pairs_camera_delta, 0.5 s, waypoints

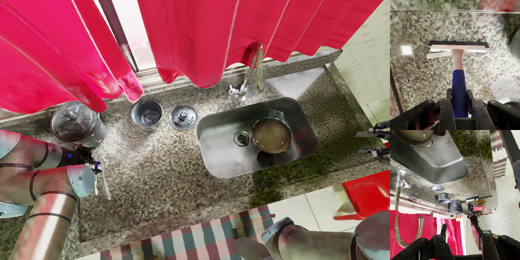R 464 34 592, -90 0 44, -21 89 -41, 45. L -355 134 767, 33 31 89, -25 -88 40, 26. Camera 919, 0 -37 -93

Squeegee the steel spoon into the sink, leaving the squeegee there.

R: position x=+0 y=+0 z=+0 grip=-1 | L: position x=+33 y=-7 z=+3 rotation rx=+0.3 ry=+0.9 rz=-0.4 grip=-26
